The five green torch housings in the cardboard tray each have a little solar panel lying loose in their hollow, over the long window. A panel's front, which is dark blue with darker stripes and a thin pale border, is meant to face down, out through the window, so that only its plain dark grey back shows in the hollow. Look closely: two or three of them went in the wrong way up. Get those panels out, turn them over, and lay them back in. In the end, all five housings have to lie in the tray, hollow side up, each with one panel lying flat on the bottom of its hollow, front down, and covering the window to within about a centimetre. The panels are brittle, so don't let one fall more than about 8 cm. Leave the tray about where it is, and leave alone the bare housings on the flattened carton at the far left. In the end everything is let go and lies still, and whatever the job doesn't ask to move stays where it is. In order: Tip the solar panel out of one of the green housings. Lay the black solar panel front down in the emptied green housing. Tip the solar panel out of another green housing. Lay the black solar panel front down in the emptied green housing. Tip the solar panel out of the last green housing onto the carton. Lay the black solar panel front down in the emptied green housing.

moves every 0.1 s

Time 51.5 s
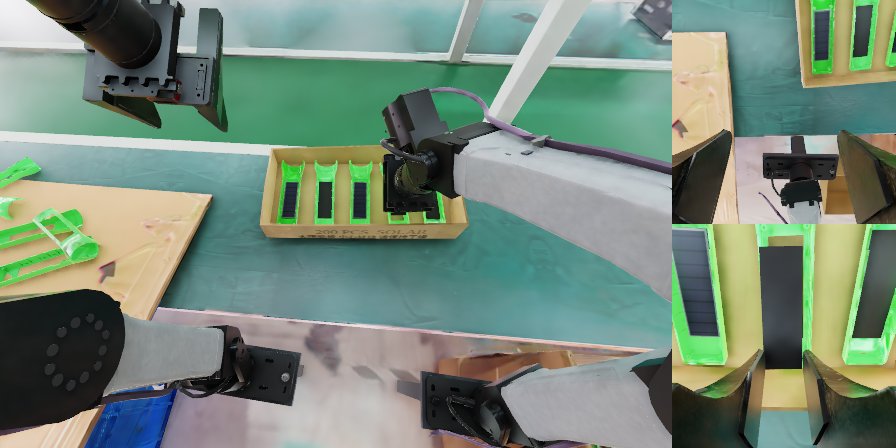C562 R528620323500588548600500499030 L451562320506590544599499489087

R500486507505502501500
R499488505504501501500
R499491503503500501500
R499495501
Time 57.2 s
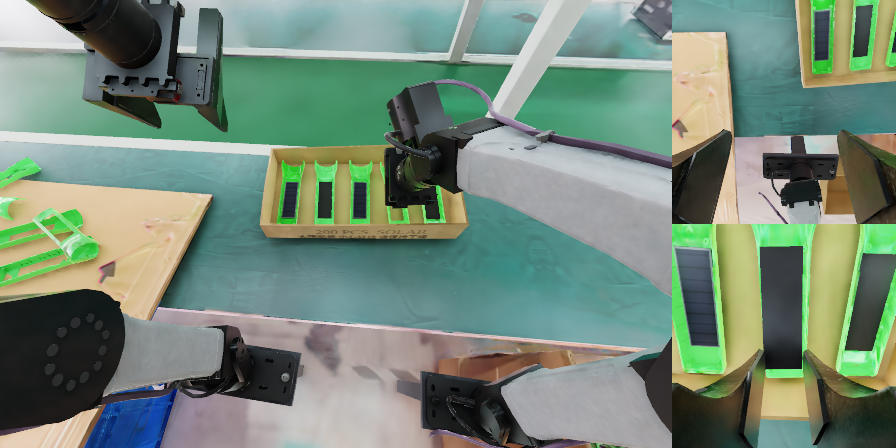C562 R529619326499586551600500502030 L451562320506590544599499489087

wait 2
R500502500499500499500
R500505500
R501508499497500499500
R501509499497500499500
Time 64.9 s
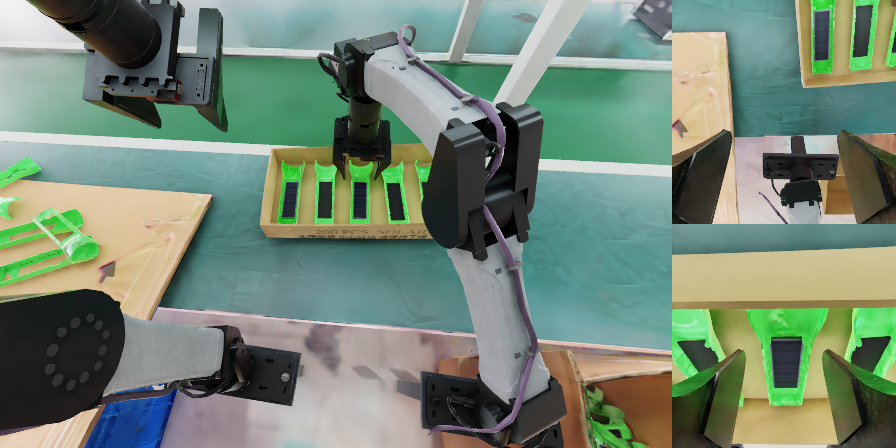C562 R509624345500599514600501495063 L451562320506590544599499489087

R501512499
R501513498498500499500
R501514498497500499500
R501515498497500499500
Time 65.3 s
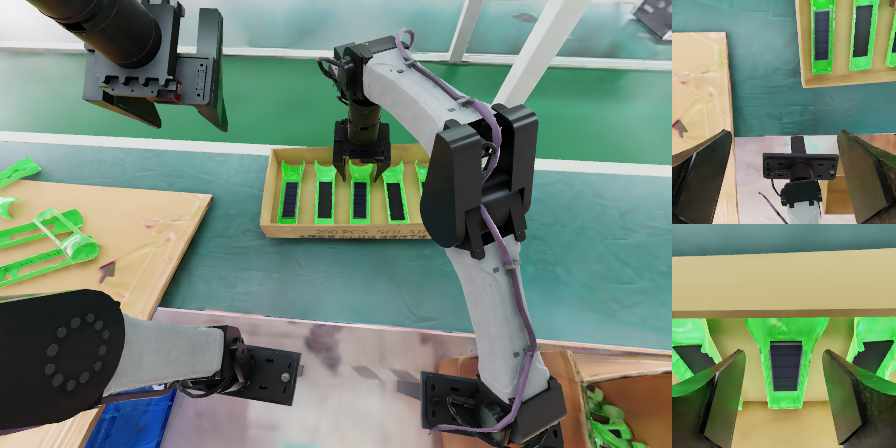C562 R510626345501599513600500495063 L451562320506590544599499489087

R501514498
R501509499
R501504500
R500504500
R500504500
R500504500
R500504500
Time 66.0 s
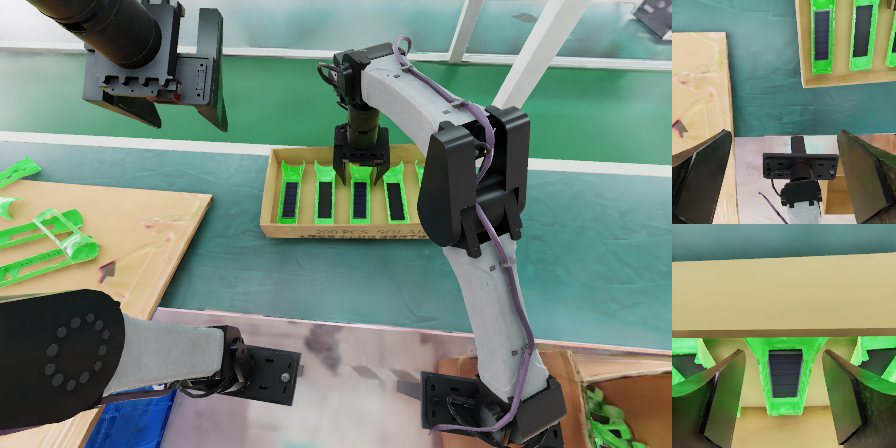C562 R510628345501599511600499495063 L451562320506590544599499489087

R501504499
R501503499
hold
R500498501
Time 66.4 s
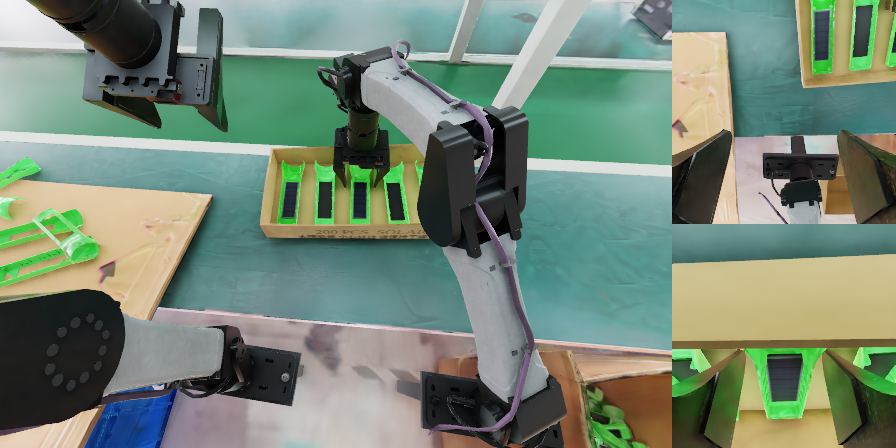C562 R510630344502599511600499495063 L451562320506590544599499489087

R500498501
R500498500
hold
R500498500
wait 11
R500499500500500500460
R500499500500500500460
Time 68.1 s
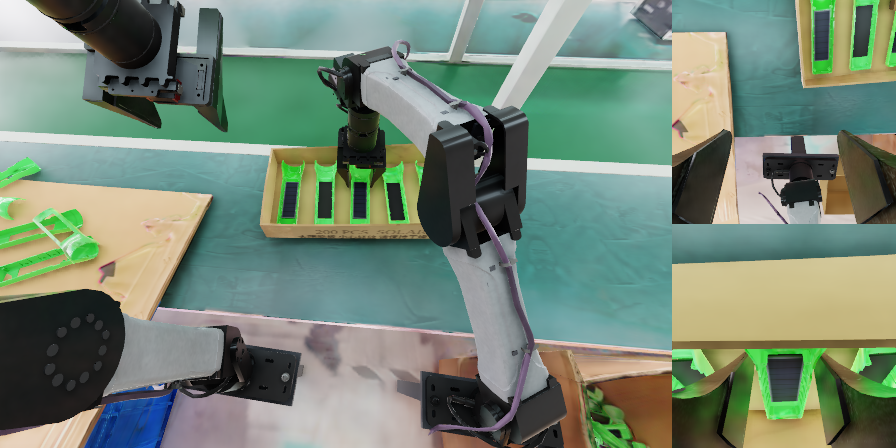C562 R510630344502599511600499495048 L451562320506590544599499489087

R500499500500500500460
R500499500500500500460
R500499500500500500460
R500499500500500500460
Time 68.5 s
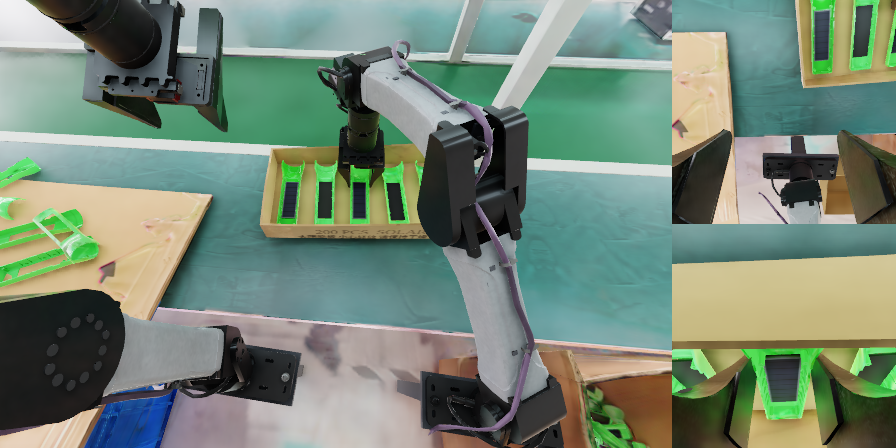C562 R510630344502599511600499495042 L451562320506590544599499489087

R500490501502500501490
R499481502504500502490
R499471502507499502490
R499461502509499503490
R499445504513500505490
R498435507516500506490
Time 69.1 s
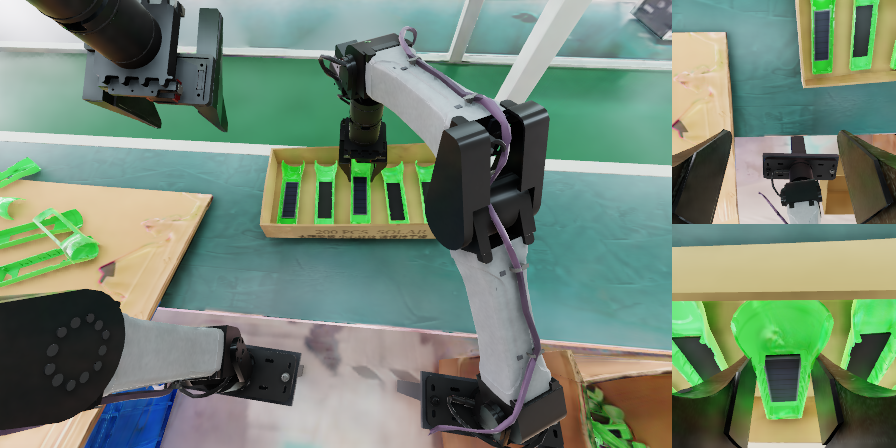C562 R510622344499599516600501495042 L451562320506590544599499489087

R502432506517500506490
R506435505517501506490
R519449499514503504490
R530460495512504502490
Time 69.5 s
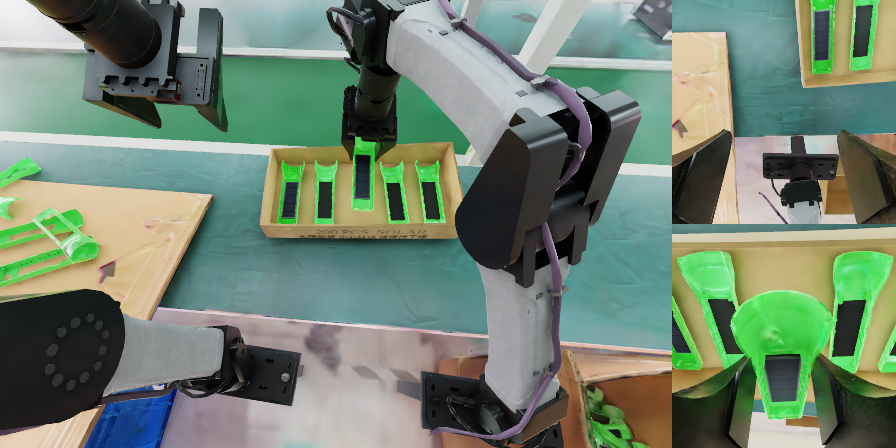C562 R510606343495596527600507495042 L451562320506590544599499489087

R534470497511505501490
R538476499510506500490
R539481498510506499490
R542484495509505497490
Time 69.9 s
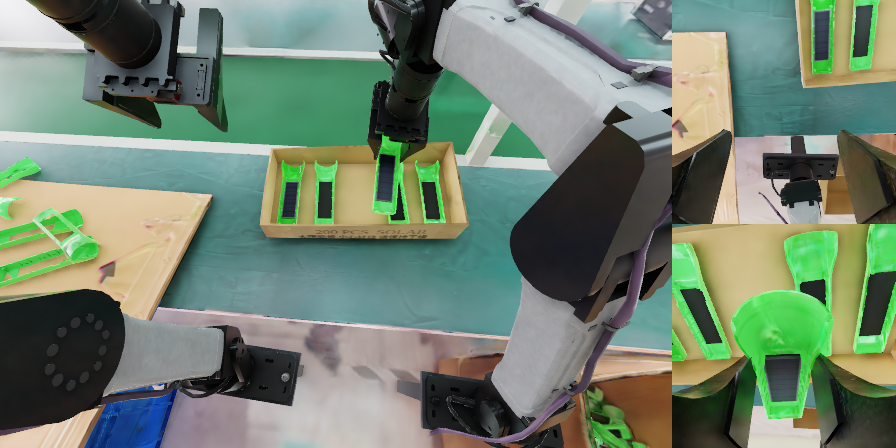C562 R522601339496595530599508488042 L451562320506590544599499489087

R533485499508504497490
R535485500509504497490
R538488499508504496490
R546492493507505495490
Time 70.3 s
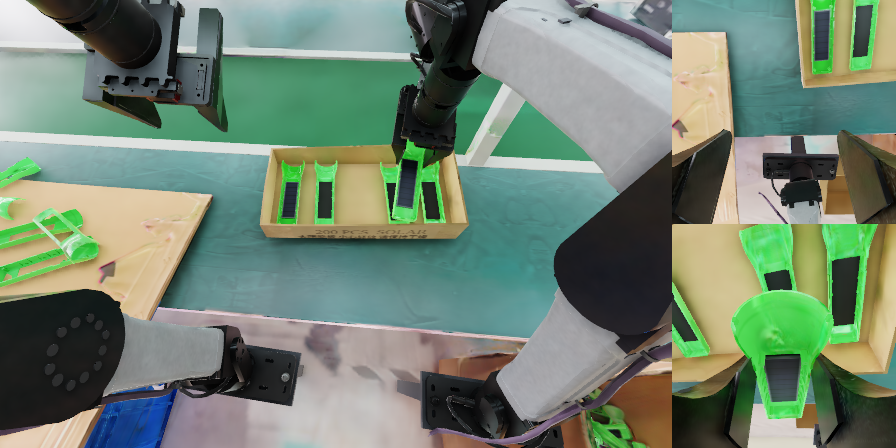C562 R533600334499595531598507482042 L451562320506590544599499489087

R538489498507504495490
R538488498508504494490
R539489498508503494490
R547492493507505493490
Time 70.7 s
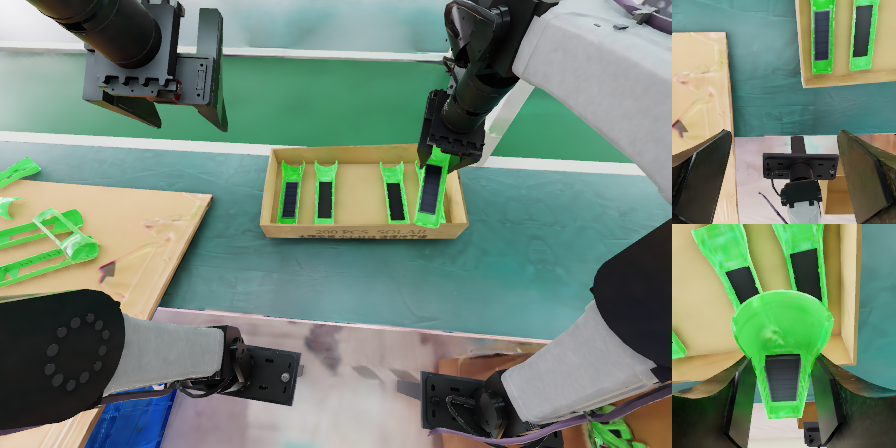C562 R542600331501595531597506477042 L451562320506590544599499489087

R540490497507504494490
R540490499508503494490
R541490500508503493490
R549492497507504493490
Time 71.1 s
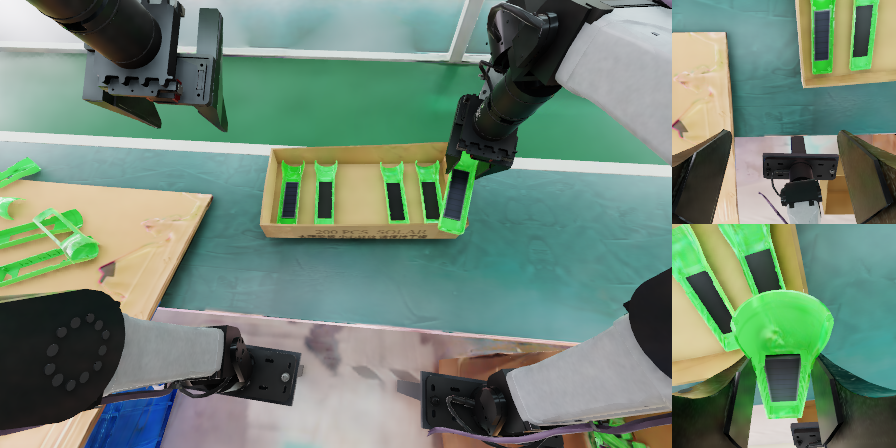C562 R555600328506594532596504471042 L451562320506590544599499489087

R539490499507503493490
R539490501508502493490
R541490501509502493490
R548490500509502493490
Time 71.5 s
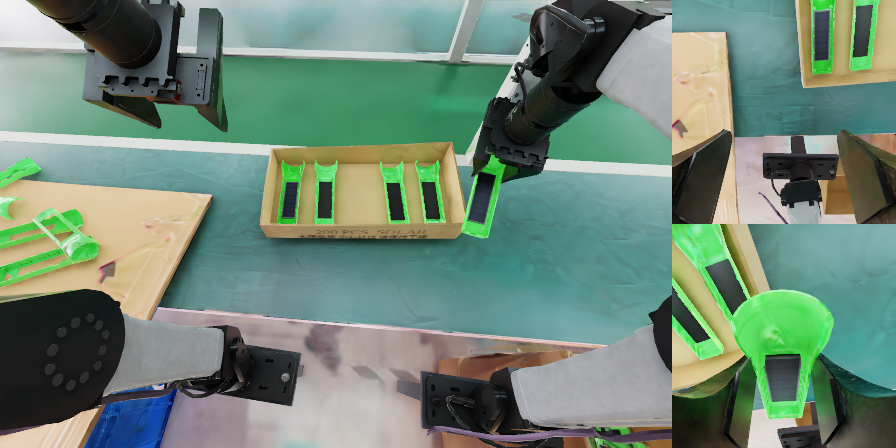C562 R567600326510594534594503466042 L451562320506590544599499489087

R541490501508502493490
R539489504509501493490
R539489505509500493490
R545489505510501493490
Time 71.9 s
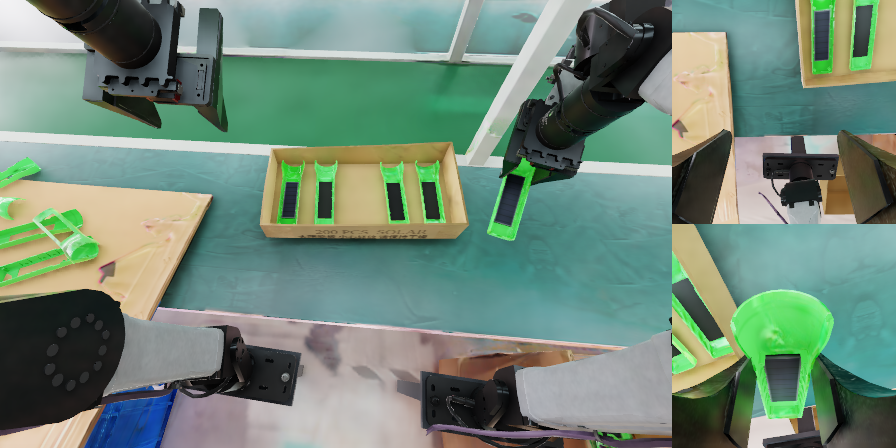C562 R579599325515592536593500462042 L451562320506590544599499489087

R538488505509501494490
R537488507510500494490
R538487509511499494490
R544487510512499494490
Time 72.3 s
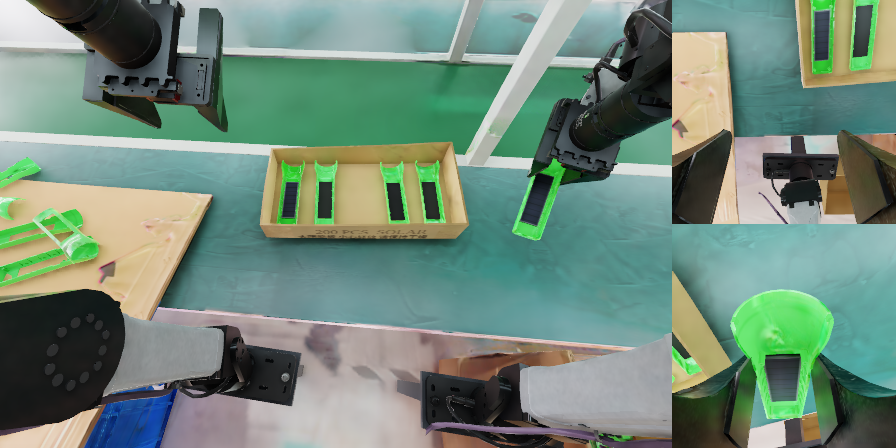C562 R591599325519590540591499458042 L451562320506590544599499489087

R537488509511500494490
R536488512511499494490
R538488515512498494490
R545488516513498494490
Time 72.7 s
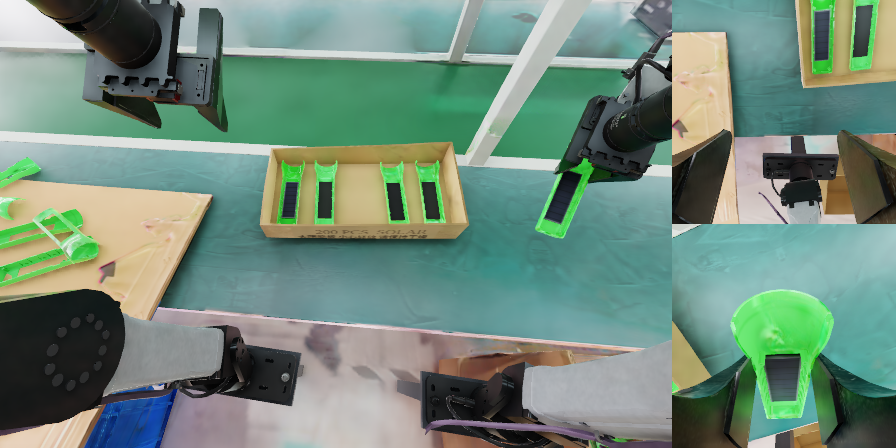C562 R600597325521587544590500456042 L451562320506590544599499489087

R539490515511499494490
R540490519511498493490
R541490524512498493490
R549488527513498492490
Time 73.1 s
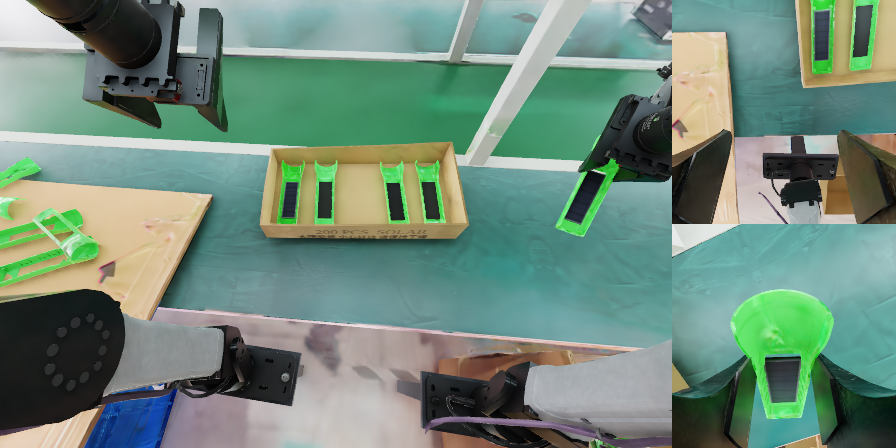C562 R613597326524583550589501454042 L451562320506590544599499489087

R543487523512499492490
R544485523513499491490
R545484524514498491490
R553484526515499491490
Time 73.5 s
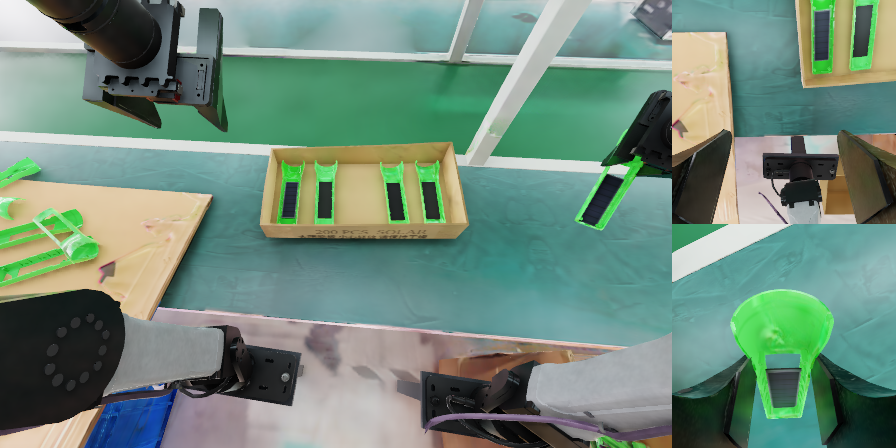C562 R622596328527579554588502453042 L451562320506590544599499489087

R546485523513499491490
R545485523513499490490
R546484523514499490490
R555482524516500489490
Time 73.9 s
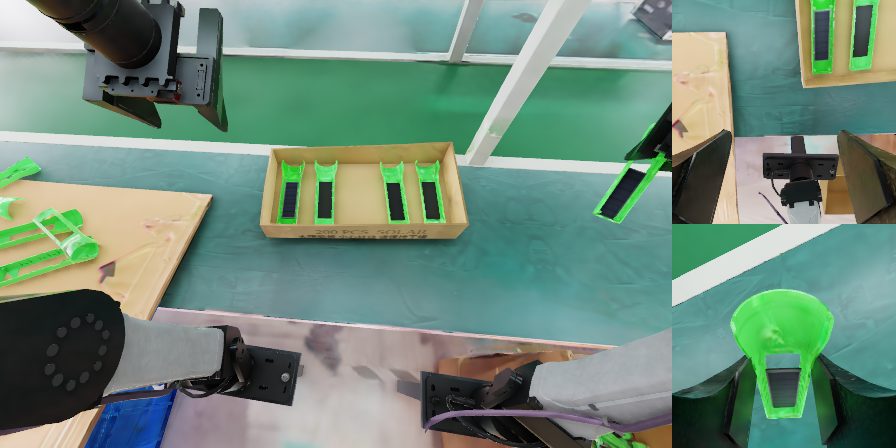C562 R635596331532573560587503451042 L451562320506590544599499489087

R548484520514500489490
R548484520514500488490
R548483521515499487490
R556481523517500486490
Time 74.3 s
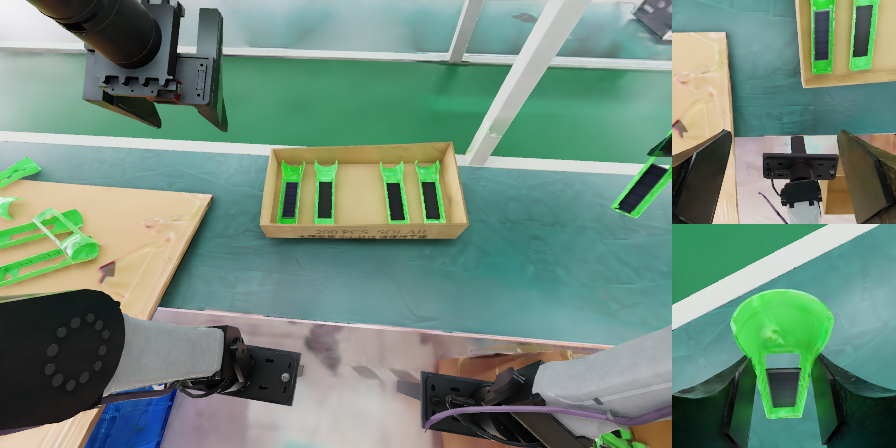C562 R646596333537566565586504448042 L451562320506590544599499489087

R549482519515500487490
R550481518515500486490
R551480518517500485490
R558479519518501484490
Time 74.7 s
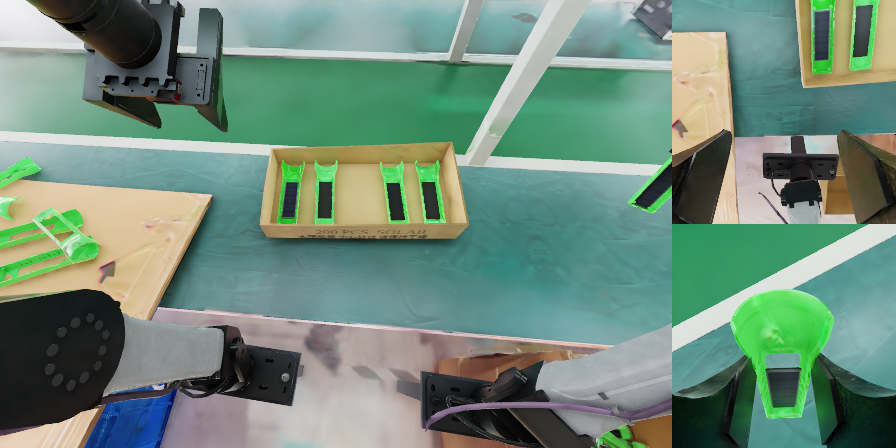C562 R656596335541559570585504447042 L451562320506590544599499489087

R549480516516501486490
R549480515516502485490
R550479515518502484490
R557479515520503482490
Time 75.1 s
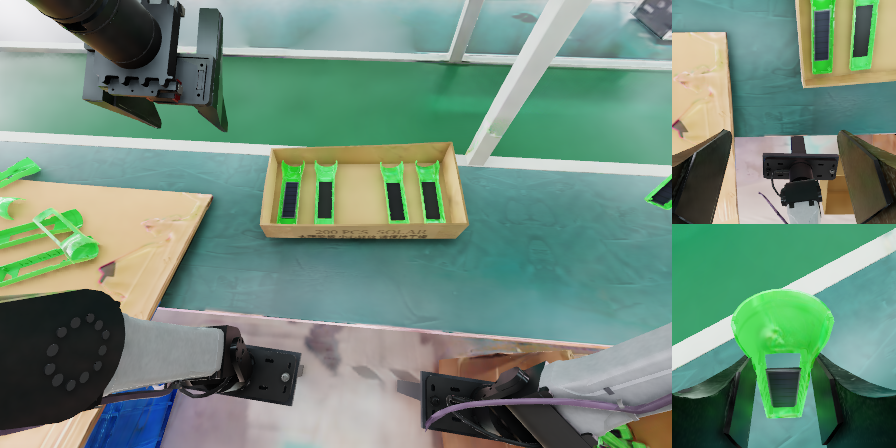C562 R670597337548547574583503445042 L451562320506590544599499489087

R548480512517503485490
R548481510517503485490
R547478511517503484490
R549477511518503483490
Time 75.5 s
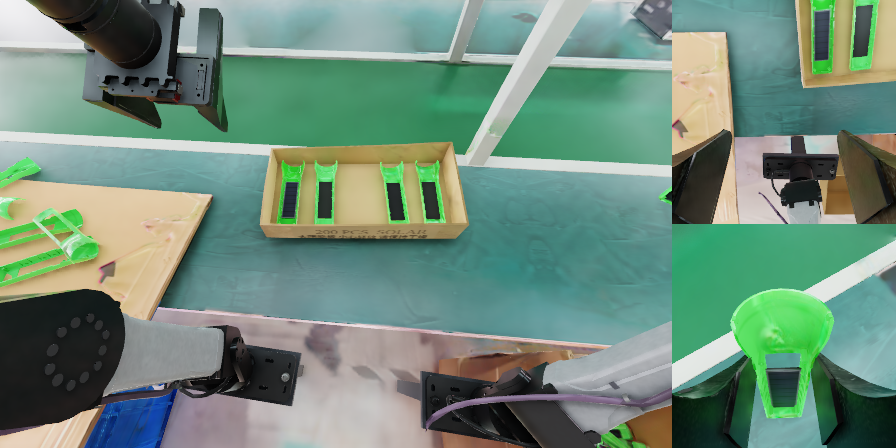C562 R682599337554536576581502441042 L451562320506590544599499489087

R541480508515502486490
R536482506513502487490
R532480506512502488490
R530479507512502488490
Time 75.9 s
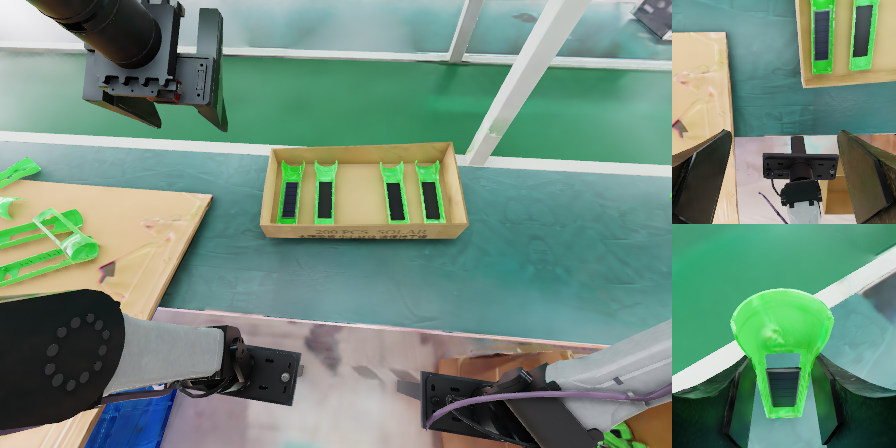C562 R690601338558528577579502439042 L451562320506590544599499489087

R527482506511501489490
R524484504510501490490
R520484504508501491490
R519484503508501491490
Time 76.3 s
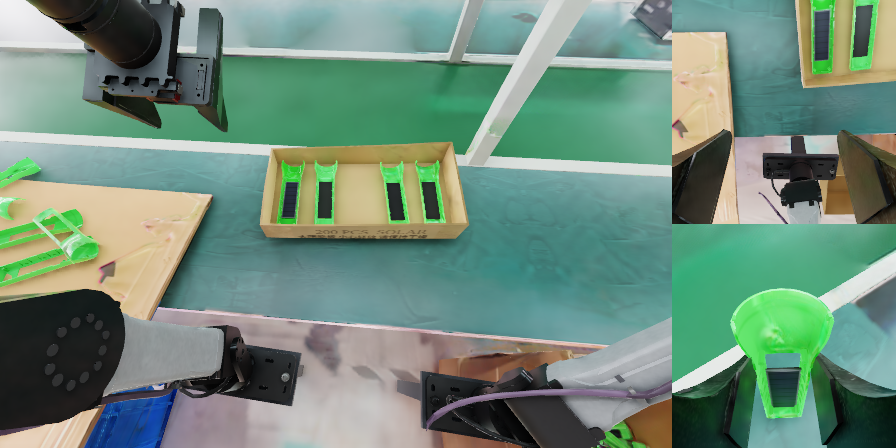C562 R693602338559525577579503439042 L451562320506590544599499489087

R519483504507501491490
R519485503507501491490
R519487502507501492490
R517488501506501492490
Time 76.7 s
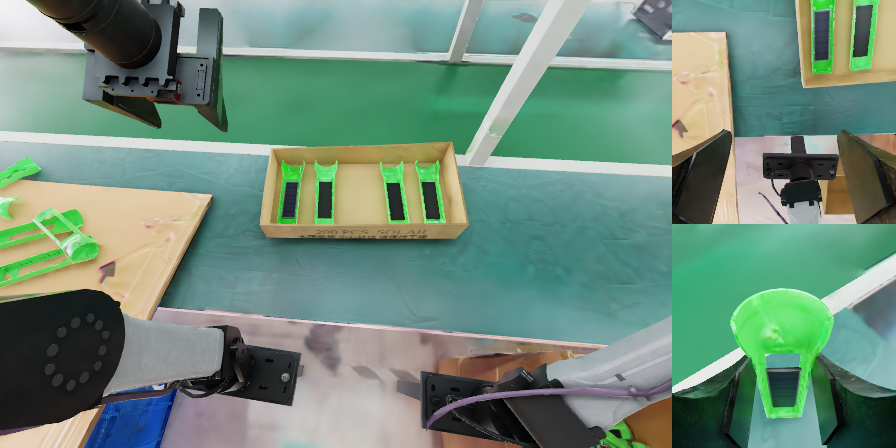C562 R695602339560523577579502438042 L451562320506590544599499489087

R515486502506501492490
R513484503506501492490
R512483503506501492490
R512483503506500492490
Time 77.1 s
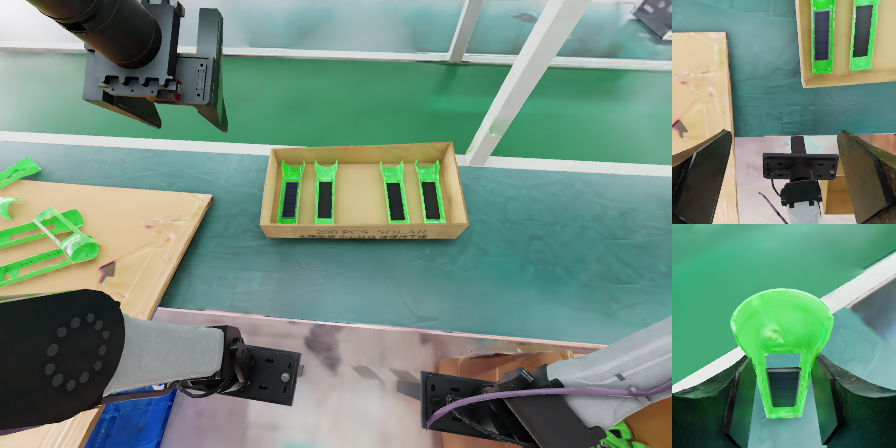C562 R696602338560522577578502438042 L451562320506590544599499489087

R511483503506500493490
R510485502505500493490
R507488501504501495490
R504491501503500496490
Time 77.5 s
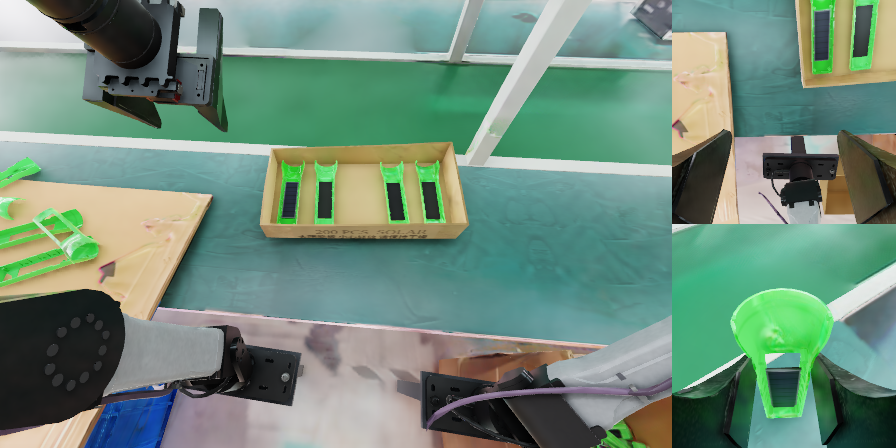C562 R699599339561516577578501438042 L451562320506590544599499489087

R502494501502500498490
R501497501
hold
hold
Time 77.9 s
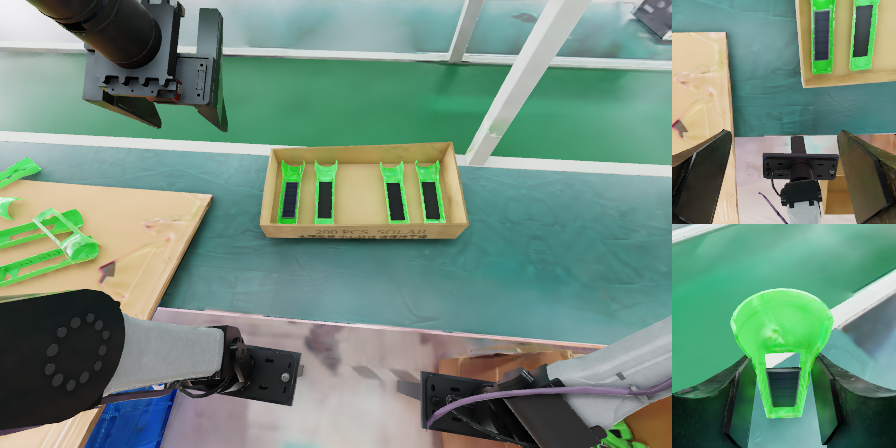C562 R699597339562514578578501438042 L451562320506590544599499489087

R499503499
R499503499
R499503499
R499503499
R499502499
R500502499
R499502500
R499503500
R499502500
R499502500
R499502500
R499502500
R497497497505500495490
R495492494511501490490
R492493489514501487490
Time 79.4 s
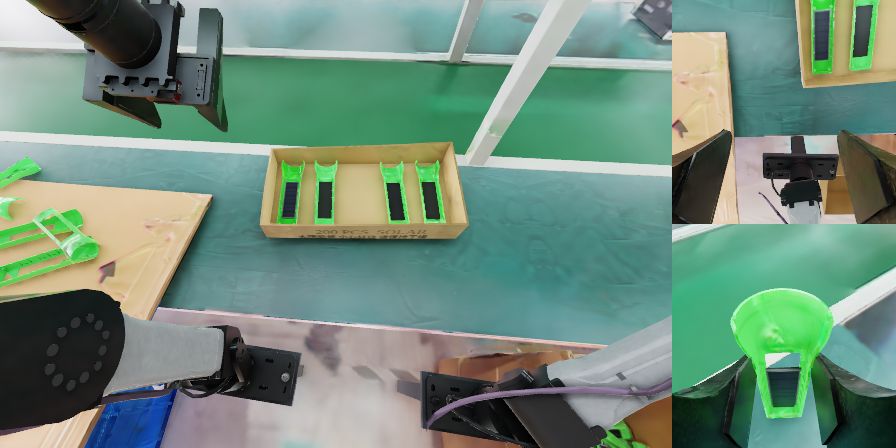C562 R698601339562512578578501438042 L451562320506590544599499489087

R491484487516502484490
R491472486518501481490
R490468486519501480490
R489468485520501480490
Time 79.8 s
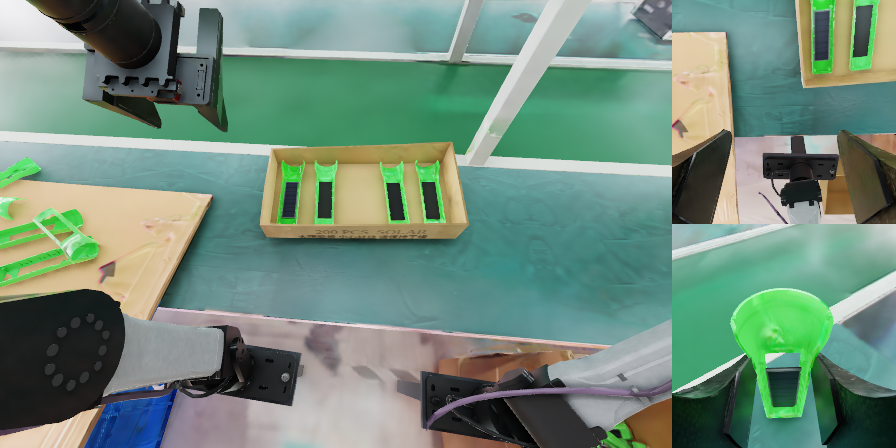C562 R695604333564495577577502436042 L451562320506590544599499489087

R487472485520501481490
R488482486518500484490
R489494486515500487490
R496498494511501491490
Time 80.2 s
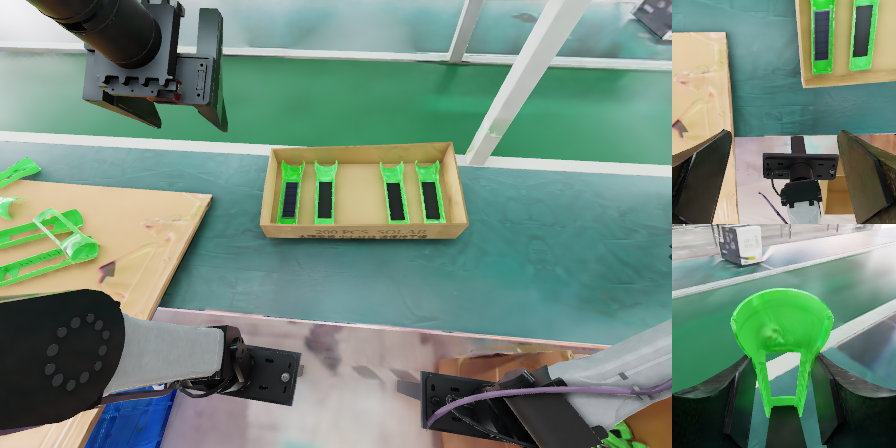C562 R692601330562474574577501436042 L451562320506590544599499489087

R502498501508501494490
R503495503505501496490
R506489507505501496490
R506486509504501496490
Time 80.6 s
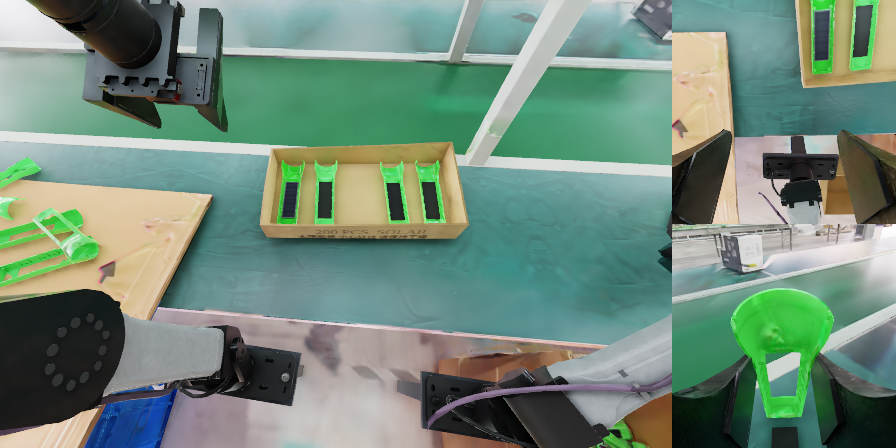C562 R693602330561470574577502437042 L451562320506590544599499489087

R507487510504501496490
R506493507503501498490
R505496507
R505497508502501499490
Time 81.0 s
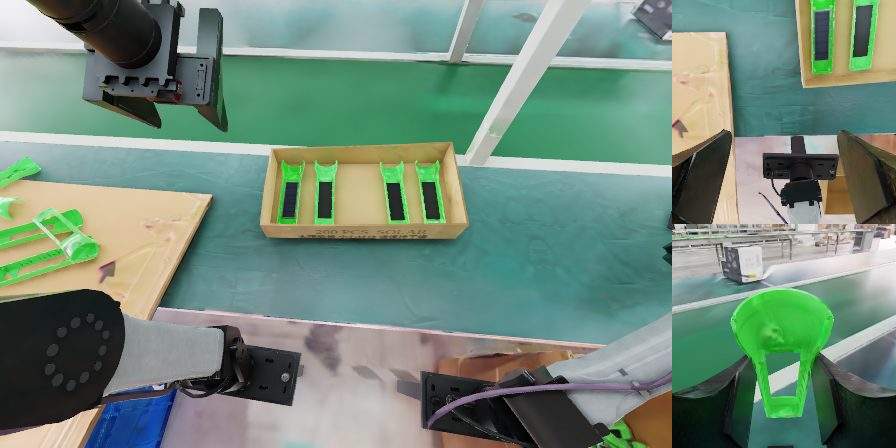C562 R695599331560466573578501437042 L451562320506590544599499489087

R506495509
R505496510502501499490
R503499509
R501502507
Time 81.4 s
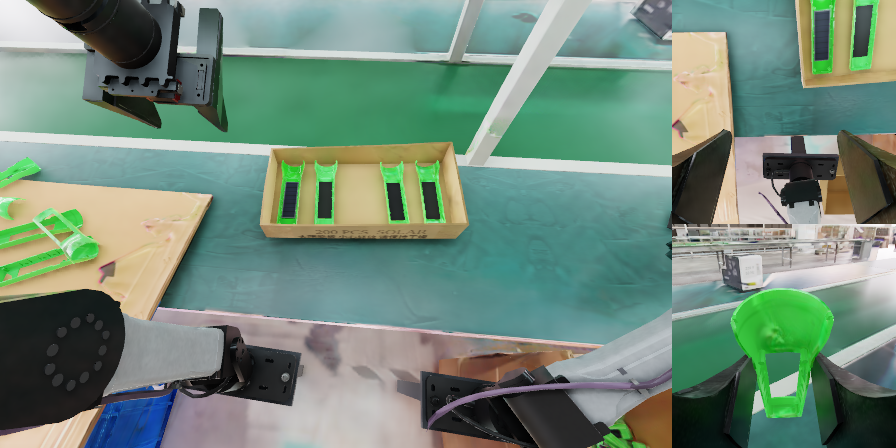C562 R696597333558464573578499437042 L451562320506590544599499489087

R501504506
R501504505
R501503505
R501503505
R502502504
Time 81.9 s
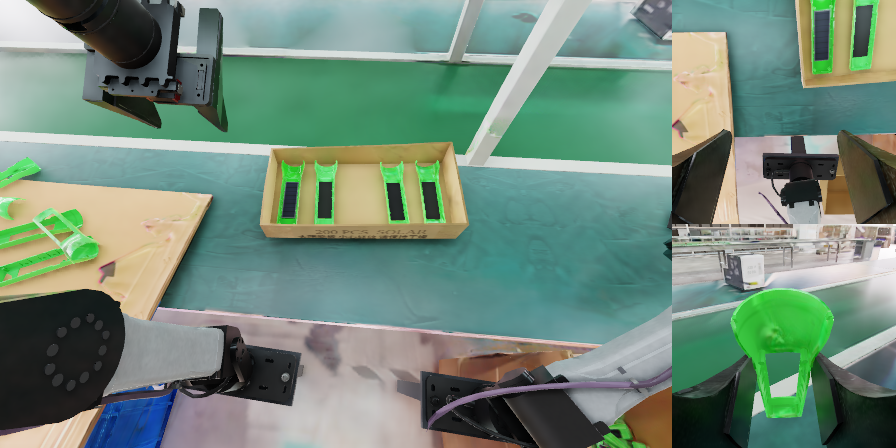C562 R696598334558464573578499438042 L451562320506590544599499489087

R502502502501502502490
R503502499500502502490
R503502498
R502501498
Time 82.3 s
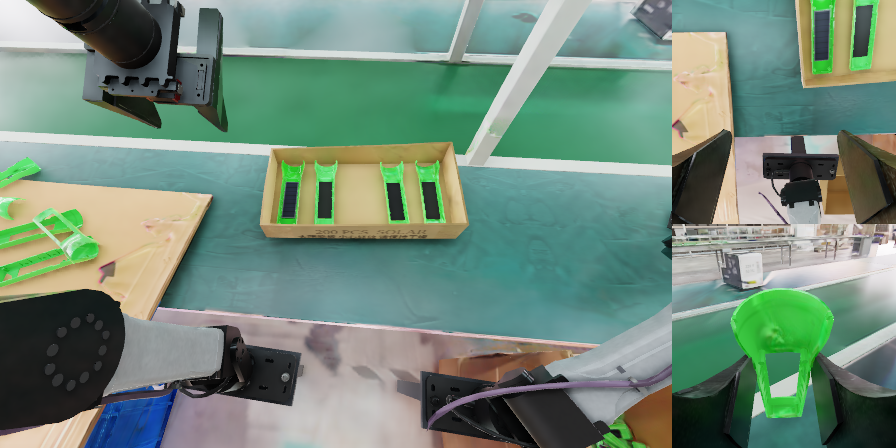C562 R696598334560465572577501436042 L451562320506590544599499489087

hold
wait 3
R502491502501500499490
R504483505501500498490
R499479505500501498490
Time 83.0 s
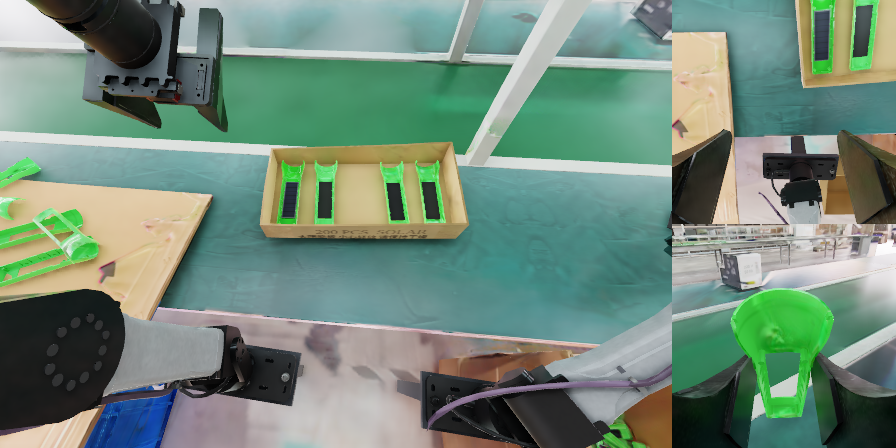C562 R697597335560464572577501436042 L451562320506590544599499489087

R492478504499501499490
R476483502494501503490
R461480501491501505490
R453469499490501505490
